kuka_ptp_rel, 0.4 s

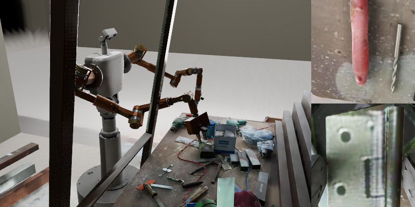R joints 156 -110 -57 -56 -32 92 31, 687 -175 99, 33 -5 -94, -45 -88 -11, 37. L joints 36 64 -52 -86 -63 108 -62, 528 389 99, -6 -1 -100, 18 -98 0, 60. Camera 934 -1678 875, -32 88 -34, 94 34 0

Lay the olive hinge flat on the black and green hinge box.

R: PTP_REL {A1 0.68, A2 -1.59, A3 6.53, A4 1.34, A5 -5.70, A6 -5.44, A7 -14.38}
R: GRIP(26.0)
L: GRIP(60.3)
